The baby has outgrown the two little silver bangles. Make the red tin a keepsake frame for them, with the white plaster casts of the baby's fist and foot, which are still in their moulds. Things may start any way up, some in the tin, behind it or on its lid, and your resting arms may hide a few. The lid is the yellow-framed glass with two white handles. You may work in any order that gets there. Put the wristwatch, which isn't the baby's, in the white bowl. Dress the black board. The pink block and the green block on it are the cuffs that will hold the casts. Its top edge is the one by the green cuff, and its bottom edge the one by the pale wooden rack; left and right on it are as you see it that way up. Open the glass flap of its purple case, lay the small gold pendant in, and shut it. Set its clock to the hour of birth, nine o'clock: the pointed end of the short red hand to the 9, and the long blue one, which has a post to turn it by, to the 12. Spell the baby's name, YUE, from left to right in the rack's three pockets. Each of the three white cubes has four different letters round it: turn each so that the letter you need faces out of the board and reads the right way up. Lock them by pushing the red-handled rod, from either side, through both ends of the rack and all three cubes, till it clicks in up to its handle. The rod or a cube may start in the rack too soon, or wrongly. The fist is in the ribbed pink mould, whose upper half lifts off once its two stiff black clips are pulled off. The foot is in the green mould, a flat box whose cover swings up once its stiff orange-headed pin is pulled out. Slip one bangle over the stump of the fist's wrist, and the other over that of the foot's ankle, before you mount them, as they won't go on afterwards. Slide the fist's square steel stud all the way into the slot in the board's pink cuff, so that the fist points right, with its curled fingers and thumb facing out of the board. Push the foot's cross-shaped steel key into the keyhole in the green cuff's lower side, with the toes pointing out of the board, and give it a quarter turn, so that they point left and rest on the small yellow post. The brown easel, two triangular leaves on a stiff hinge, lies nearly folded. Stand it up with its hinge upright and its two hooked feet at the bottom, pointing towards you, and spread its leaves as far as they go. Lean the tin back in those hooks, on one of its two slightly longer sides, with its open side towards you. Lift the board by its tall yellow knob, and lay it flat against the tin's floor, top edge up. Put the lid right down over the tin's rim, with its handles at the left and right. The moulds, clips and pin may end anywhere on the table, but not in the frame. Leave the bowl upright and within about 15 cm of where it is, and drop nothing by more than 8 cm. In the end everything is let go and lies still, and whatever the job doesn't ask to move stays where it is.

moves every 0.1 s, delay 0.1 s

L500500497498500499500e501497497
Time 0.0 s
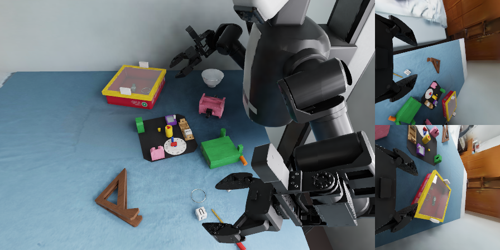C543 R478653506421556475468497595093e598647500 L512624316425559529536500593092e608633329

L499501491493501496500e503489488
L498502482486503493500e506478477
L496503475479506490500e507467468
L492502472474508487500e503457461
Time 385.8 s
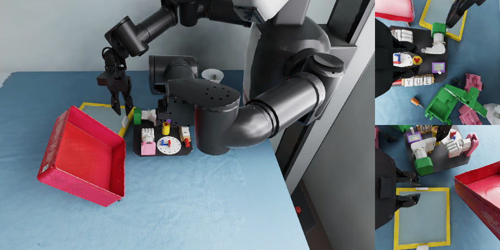C543 R432663439497598481401500513028e502574491 L479661417483593531598513515028e515574330

L495491491499500505490
L493489489499499506490
L494489489499499506490
L495489489499500506490
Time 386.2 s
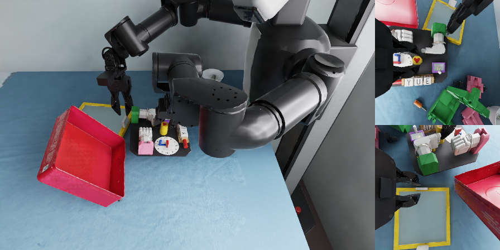C543 R432663439497598481401500513028e502574491 L478658413476592530597520516028e517573327

L494489490499500506490
L493489489499499506490
L494493493499499505490
L495493493499500504490
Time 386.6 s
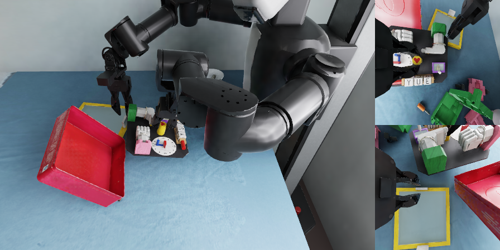C543 R432663439497598481401500513028e502574491 L476654409469591528595527516028e520571323

L494492491499500505490
L490490488498499507490
L490490489498499507490e506489494
L491489490499500506490e507489494
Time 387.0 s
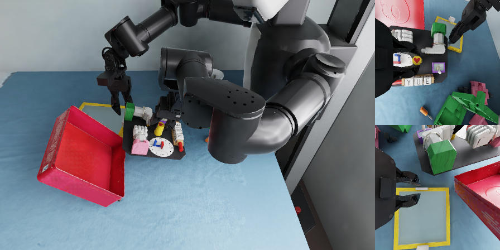C543 R432663439497598481401500513028e502574491 L474651406463589526593534516028e522570321

L492490489499500506490
L491491488498499506490
L494495493499499504490
L493495493499499504490
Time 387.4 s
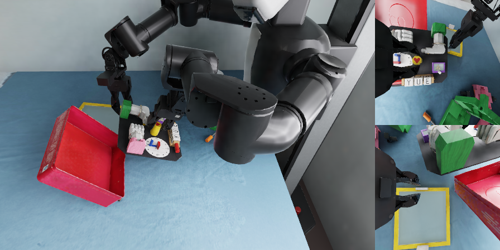C543 R432663439497598481401500513028e502574491 L472648402457587525590540515028e524567319

L491493491499500506490
L488491489498500507490
L490492488498499507490
L490492489498499507490
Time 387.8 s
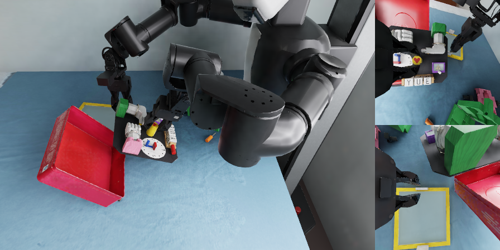C543 R432663439497598481401500513028e502574491 L469645399452584524588546515028e526567317

L489491488498499506490e507492494
L489492489499499506490e507492495
L488492489499499507490
L489493489498499507490
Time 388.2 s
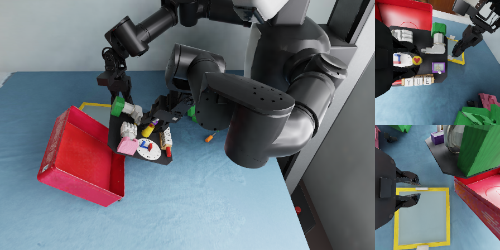C543 R432663439497598481401500513028e502574491 L466642396445581521584553515028e528565315

L488493489498500507490
L487493488498500507490
L489493488499499507490
L489493489499499507490
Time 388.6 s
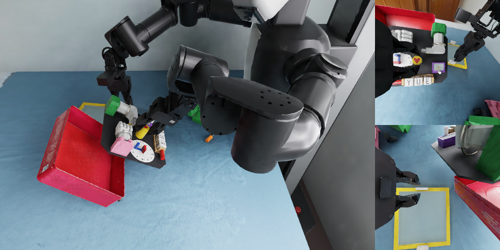C543 R432663439497598481401500513028e502574491 L462640391438576519578561514028e531565313

L490494491499499506490
L490494491498499506490
L488494490498499507490
L487494488498499508490
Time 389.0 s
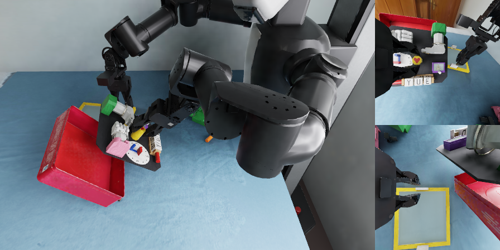C543 R432663439497598481401500513028e502574491 L459638387432571517573567513028e533566311

L488495487498499507490
L489496488499499507490
L488495489499499507490
L492497492499500505490e504498497
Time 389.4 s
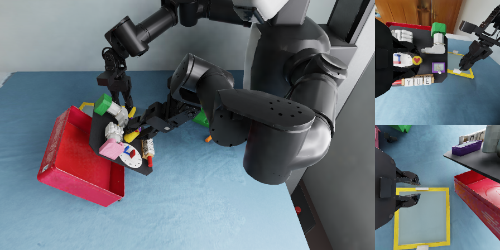C543 R432663439497598481401500513028e502574491 L454636383425565515566574512028e535567309

L493498492499500505490
L489496489498499507490
L487495487498499508490
L489497489498499507490
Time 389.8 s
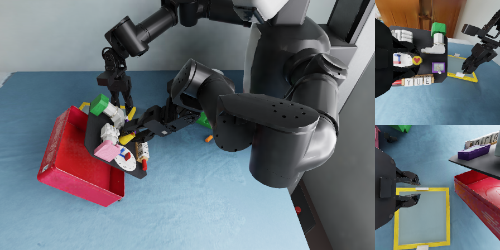C543 R432663439497598481401500513028e502574491 L451635379421559514561579511028e537567308

L492499490499499506490
L492498491499499505490
L492498491499499505490
L491498493499500504490
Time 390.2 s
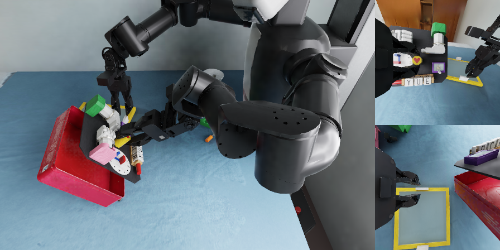C543 R432663439497598481401500513028e502574491 L448635376417554512555583511028e539569307

L491499493499500503490
L492500493499499503490
L492498494499499504490
L492498495500499503490
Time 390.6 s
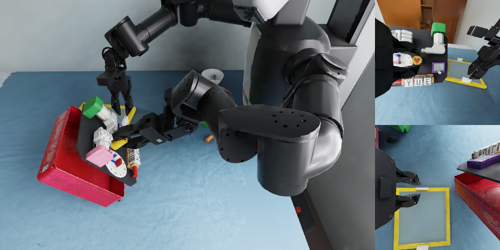C543 R432663439497598481401500513028e502574491 L446635374415552511553584510028e539569306

L493499496500500503490
L493499495
L494500495
L495499496
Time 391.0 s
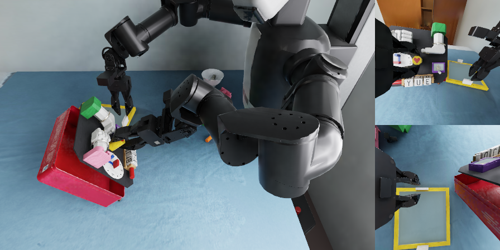C543 R432663439497598481401500513028e502574491 L445635373414550512551585510028e540570306

L495497497
L495498498
L494498497
L494498498
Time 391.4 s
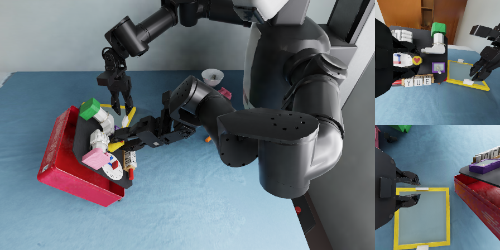C543 R432663439497598481401500513028e502574491 L444636373414550512551585510028e540570306

L495499498
L495499498
L495499498
L495499498
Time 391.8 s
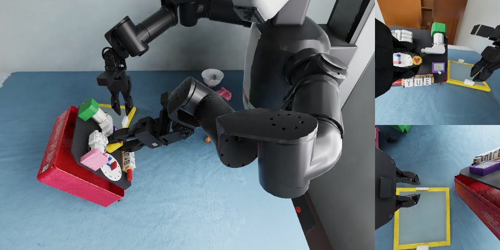C543 R432663439497598481401500513028e502574491 L443636372414550512551585510028e540570306

L495499498
L495499498
L495499498
L495499499
